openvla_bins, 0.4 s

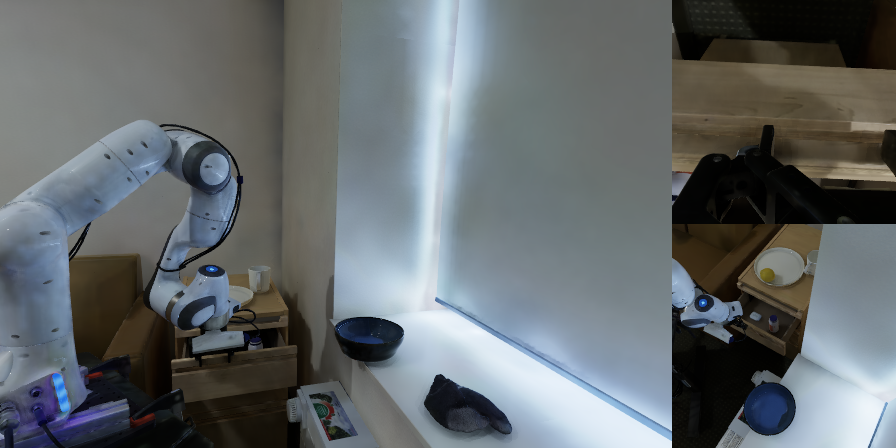R -371 424 1193, -12 88 46, -95 3 -31, 79. Camera 715, 1 -99 -14

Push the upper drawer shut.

115 122 171 128 128 128 225
